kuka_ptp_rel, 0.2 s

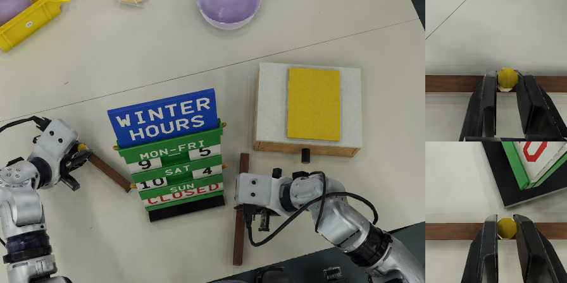R joints -21 -44 14 -36 9 59 59, 239 -81 48, 22 66 -72, 94 -33 -1, 15. L joints -55 39 -13 38 1 31 -67, 405 169 45, 42 -59 -69, -80 -59 2, 15. Camera 77 9 939, 30 -8 -95, -24 -97 0

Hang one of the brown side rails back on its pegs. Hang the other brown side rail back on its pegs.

R: PTP_REL {A1 -2.50, A2 -1.61, A3 -2.85, A4 -3.63, A5 1.40, A6 4.19, A7 2.03}
R: GRIP(0.0)
L: PTP_REL {A1 0.56, A2 2.09, A3 0.65, A4 -6.95, A5 -0.26, A6 4.46, A7 -1.09}
L: GRIP(0.0)
